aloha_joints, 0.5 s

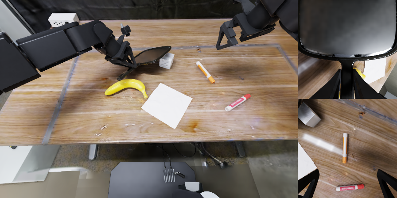R joints -57 47 52 -100 -65 -18 88, 600 -246 178, 28 13 -95, 42 -91 0, 99. L joints 61 -36 -76 82 101 7 -60, 598 93 73, 0 -59 -81, -46 -72 53, 21. Torso joints 40. Base. Camera 218 27 463, 50 0 -87, 0 -100 0
[1.072, -0.622, -1.319, 1.433, 1.758, 0.124, -1.049, 0.21, -0.994, 0.813, 0.904, -1.754, -1.131, -0.319, 1.545, 0.99, 0.040, 0.000, 0.000, 0.000]

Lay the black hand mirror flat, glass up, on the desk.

[1.072, -0.622, -1.319, 1.327, 1.754, -0.038, -1.096, 0.00, -0.994, 0.813, 0.904, -1.754, -1.131, -0.319, 1.545, 0.99, 0.040, 0.000, 0.000, 0.000]
